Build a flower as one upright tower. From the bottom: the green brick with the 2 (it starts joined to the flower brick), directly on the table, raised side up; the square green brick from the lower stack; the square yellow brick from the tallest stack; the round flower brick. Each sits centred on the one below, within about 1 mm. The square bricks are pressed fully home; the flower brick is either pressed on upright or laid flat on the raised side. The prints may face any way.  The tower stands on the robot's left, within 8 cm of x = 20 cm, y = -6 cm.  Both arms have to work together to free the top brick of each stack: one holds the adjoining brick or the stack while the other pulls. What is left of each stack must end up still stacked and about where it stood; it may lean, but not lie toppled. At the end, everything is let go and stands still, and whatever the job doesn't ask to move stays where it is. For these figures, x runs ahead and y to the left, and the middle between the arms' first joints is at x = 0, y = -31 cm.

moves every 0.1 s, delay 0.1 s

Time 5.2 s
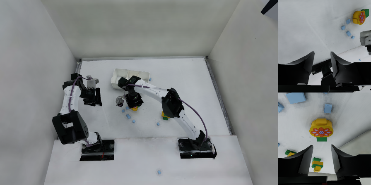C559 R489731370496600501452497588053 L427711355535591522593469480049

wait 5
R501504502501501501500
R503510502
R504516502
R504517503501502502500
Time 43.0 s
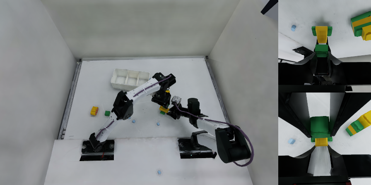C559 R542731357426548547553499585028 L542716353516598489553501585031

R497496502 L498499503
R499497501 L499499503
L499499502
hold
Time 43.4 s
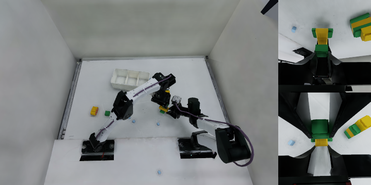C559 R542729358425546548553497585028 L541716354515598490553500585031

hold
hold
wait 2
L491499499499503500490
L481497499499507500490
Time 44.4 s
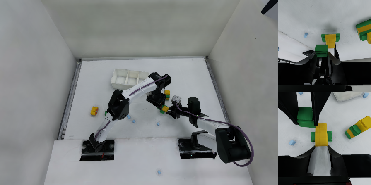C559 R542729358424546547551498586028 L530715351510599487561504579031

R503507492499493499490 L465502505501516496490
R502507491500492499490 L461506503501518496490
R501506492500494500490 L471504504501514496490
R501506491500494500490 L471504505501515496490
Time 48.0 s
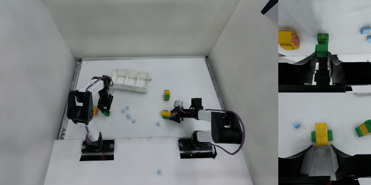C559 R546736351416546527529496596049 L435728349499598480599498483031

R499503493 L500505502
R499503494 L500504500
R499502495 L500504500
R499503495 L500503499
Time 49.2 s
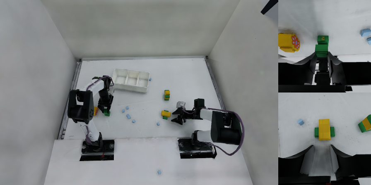C559 R549735348415546526529500596049 L435729350499598480598498483031

R510486500
R511485500502500500500
R510483503497505501532
R509481505491510501532
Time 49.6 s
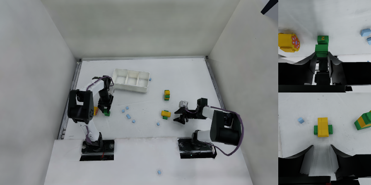C559 R553733348415546527530499595053 L435729350499598480598498483031

R506480509487514502524
R506480514483518502500
R506484516479521502500
R506487518477523502500
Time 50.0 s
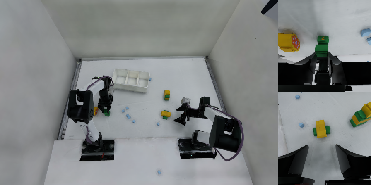C559 R554728349417546531540510591081 L435729350499598480598498483031

R507489521478524501500
R506489523479524500500
R505491520486518499500
R506491522488518498500
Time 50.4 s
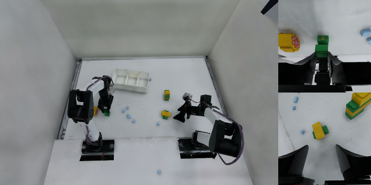C559 R555726352422551536556531577081 L435729350499598480598498483031

R506492521489517498500
R506491522490516497500
R506489523491516497500
R506489524492516497500
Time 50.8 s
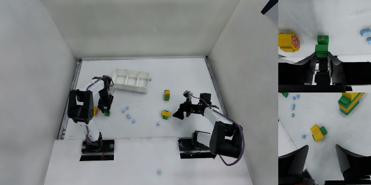C559 R556726355427557538566544562081 L435729350499598480598498483031

R505490524491517498500
R505491521494514497500
R505492519498510497500
R505493517501507496500
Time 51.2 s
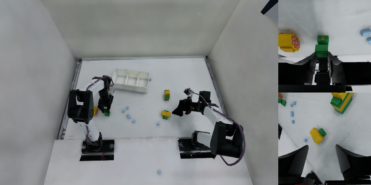C559 R556726357430560539571550550081 L435729350499598480598498483031

R505494516503505496500
R505493515504504496500
R505493515505503496500
R504493514505502496500
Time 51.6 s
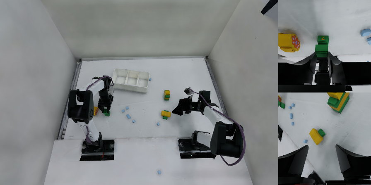C559 R557725358432562540573550546081 L435729350499598480598498483031

R503495510504501497500
R501498505
hold
hold
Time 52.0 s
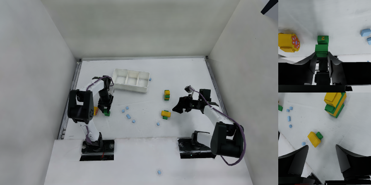C559 R558724361435562544575546547081 L435729350499598480598498483031

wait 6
R500500498
hold
R500499503494506502500
R500497507488512502500
R500496512483518503500
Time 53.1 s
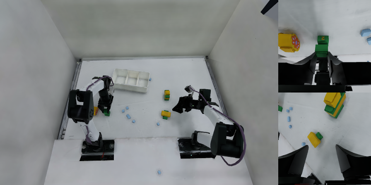C559 R558724361435563544576548544081 L435729350499598480598498483031

R501495516481521503500
R502498516478523503500
R503500515477524503500
R503500515476525503500
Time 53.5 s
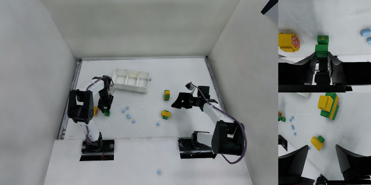C559 R557722365440567544580554525081 L435729350499598480598498483031

R503500515476525502500
R503501514476526502500
R503502513476525502500
R503503512476525502500
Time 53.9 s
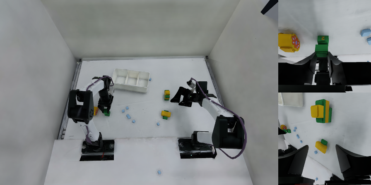C559 R558721370447574542581559498081 L435729350499598480598498483031

R504503512476525502500
R503504512477524502500
R503504511478524502500
R503505509478523501500
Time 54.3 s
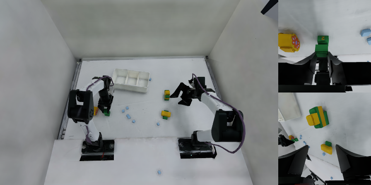C559 R558721373453580537576558470081 L435729350499598480598498483031

R503505509478522501500
R503504509479521501500
R503505508480520501500
R502506506481519501500
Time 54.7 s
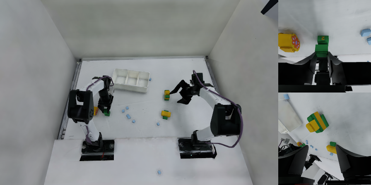C559 R558721377458585531566552446081 L435729350499598480598498483031

R502506505481518500500
R502506505481518500500
R502506505482517500500
R503507504482517500500
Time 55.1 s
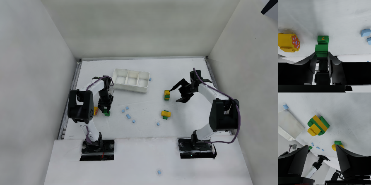C559 R557721379460588525557546432081 L435729350499598480598498483031

R503507503483516500500
R503507503483516500500
R502507503484515500500
R502507502484514500500
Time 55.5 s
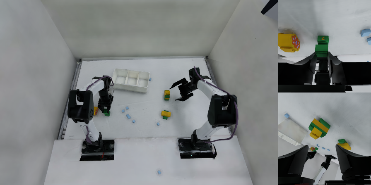C559 R557721381461590520546538420081 L435729350499598480598498483031

R502508502484514499500
R502508501484514499500
R503508501484514499500
R503509501484514499500
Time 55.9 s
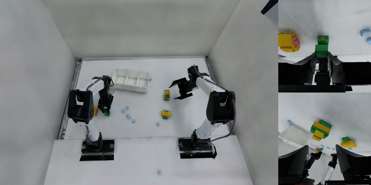C559 R556722383461591514535528411081 L435729350499598480598498483031

R503509501483514499500
R503510501483514499500
R502510500483514499500
R502510499483514499500
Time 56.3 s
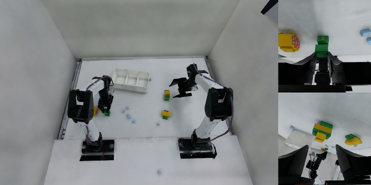C559 R556722385461592509525520405081 L435729350499598480598498483031

R502510499483513499500
R502510499483513499500
R502511499483513500500
R502512498483513500500
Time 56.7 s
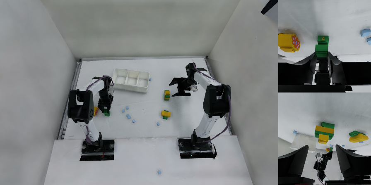C559 R555723387461592504515511402081 L435729350499598480598498483031

R501512497483513500500
R502510495486510499500
R502508494489507499500
R502506492492505499500
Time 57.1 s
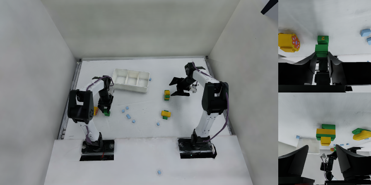C559 R555725388461592500505502400081 L435729350499598480598498483031

R502505492493503499500
R502505493493502499500
R502505493494502499500
R502505493494502499500
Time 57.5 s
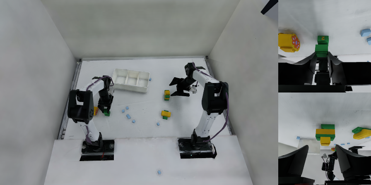C559 R555725388460592498503499400081 L435729350499598480598498483031

R502505495496501499500
R502503496497500499500
R502502498
hold
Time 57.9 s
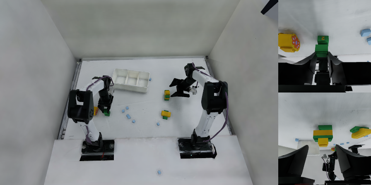C559 R555726386461592494502495400081 L435729350499598480598498483031

hold
R501499502
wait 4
L501499498503500499490
L503498497505500499490
L502500496505500499490
